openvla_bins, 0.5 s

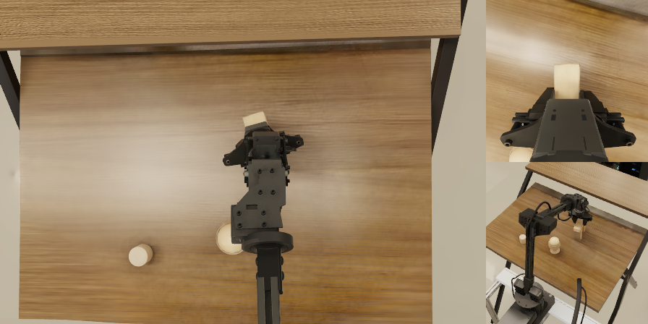R 25 -23 699, 1 -22 98, 96 -26 -6, 30. Camera 786, -8 -1 -100

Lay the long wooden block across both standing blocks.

128 127 137 127 127 128 0
